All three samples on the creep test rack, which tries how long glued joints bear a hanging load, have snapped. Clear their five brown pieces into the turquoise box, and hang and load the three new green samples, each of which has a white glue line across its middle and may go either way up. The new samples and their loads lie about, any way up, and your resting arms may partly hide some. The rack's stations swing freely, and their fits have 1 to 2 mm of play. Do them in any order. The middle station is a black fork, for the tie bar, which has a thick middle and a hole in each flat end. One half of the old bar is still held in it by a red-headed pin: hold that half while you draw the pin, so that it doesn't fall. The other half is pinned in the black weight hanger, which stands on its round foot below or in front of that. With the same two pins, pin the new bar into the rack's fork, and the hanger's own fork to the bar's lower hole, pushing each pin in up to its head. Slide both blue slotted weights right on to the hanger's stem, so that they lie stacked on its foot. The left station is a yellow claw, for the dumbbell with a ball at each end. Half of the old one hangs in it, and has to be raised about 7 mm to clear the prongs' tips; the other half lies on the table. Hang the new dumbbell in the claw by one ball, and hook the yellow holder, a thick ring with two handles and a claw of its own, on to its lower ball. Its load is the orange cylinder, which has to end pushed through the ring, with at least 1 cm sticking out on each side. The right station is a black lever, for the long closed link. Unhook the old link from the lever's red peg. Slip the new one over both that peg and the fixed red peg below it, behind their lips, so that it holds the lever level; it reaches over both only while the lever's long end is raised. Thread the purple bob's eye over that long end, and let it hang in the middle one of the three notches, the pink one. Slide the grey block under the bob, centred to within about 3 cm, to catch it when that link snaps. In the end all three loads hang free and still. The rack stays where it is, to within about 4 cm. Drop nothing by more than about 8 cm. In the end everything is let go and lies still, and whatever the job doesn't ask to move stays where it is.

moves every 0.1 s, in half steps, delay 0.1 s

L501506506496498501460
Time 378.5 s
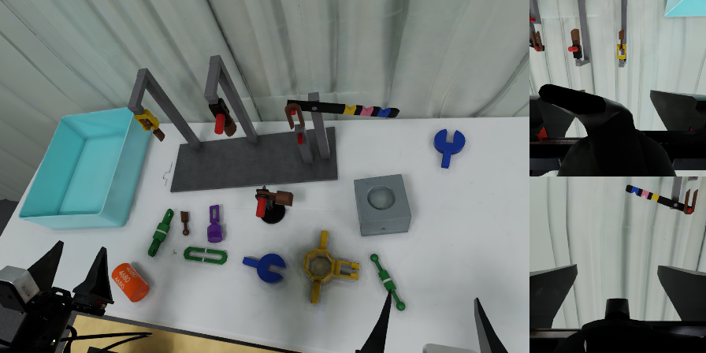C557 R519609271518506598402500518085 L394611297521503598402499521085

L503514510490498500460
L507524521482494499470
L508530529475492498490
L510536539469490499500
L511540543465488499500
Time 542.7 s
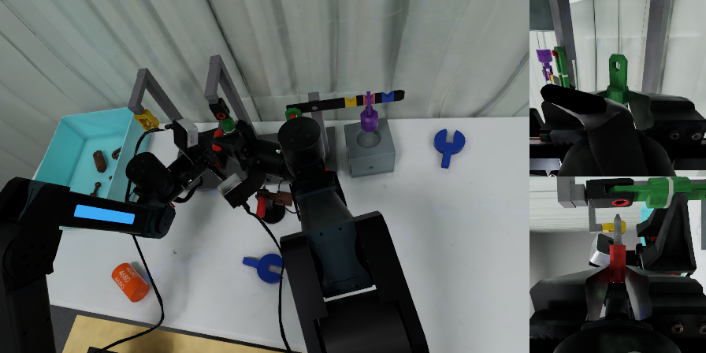C557 R444619345410501544500600497015 L446636364574500567433501574026

R496510511
R497508505
R498506502
R498506502
R498506500
R498506500
R498506500
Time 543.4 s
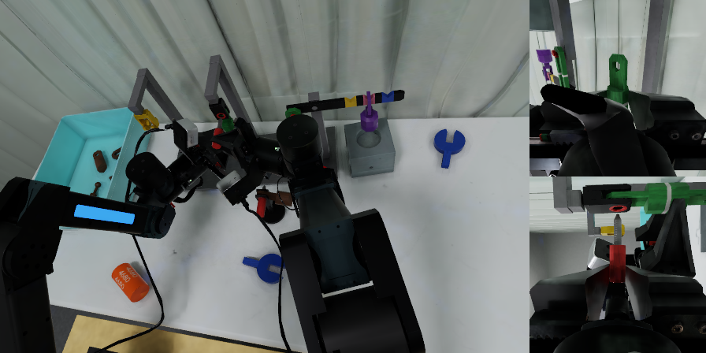C557 R443620347410502544500600497015 L446636364574500567433501574026

R498504500
hold
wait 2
R500498502
R501498504
R501500506
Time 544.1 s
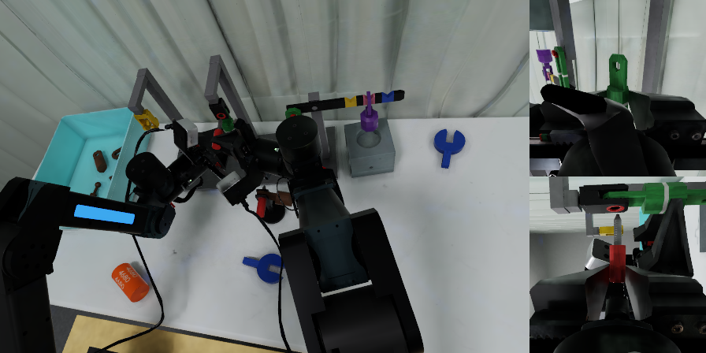C557 R443620347410502544500600497015 L446636364574500567433501574026

R501502506500500502490
R501502508
R502500512
R502498514
R502502514
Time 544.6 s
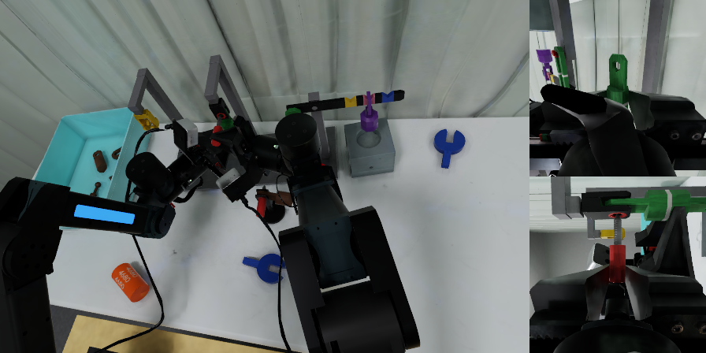C557 R443620349410500544500600499015 L446636364574500567433501574026

R502504514
R502504516
R502502516
R504502514
R504502512 L506500497
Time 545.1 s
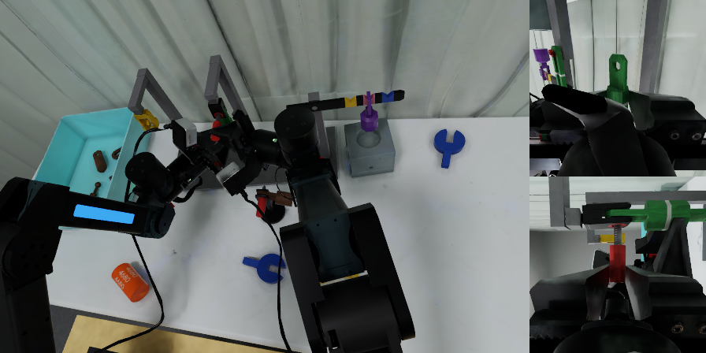C557 R442620352410500543500600499015 L445636365574500568432502574026

R504502514 L506500497
R502502514
R502502512
R504502514 L504502497
R504504516
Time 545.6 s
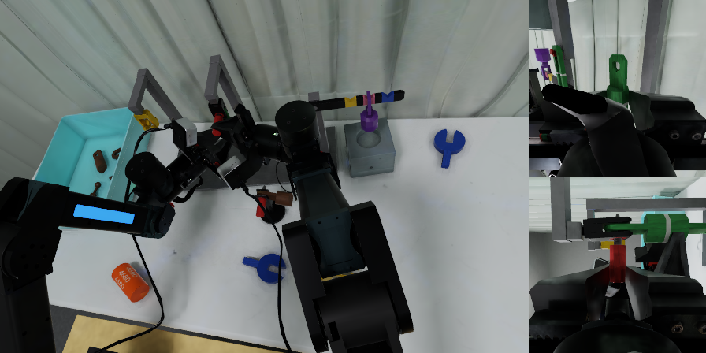C557 R443620355410500544500600499015 L446635364574500567433502574026

R502502512
R502502510
R504504514
R506504513
R506504513496506501490
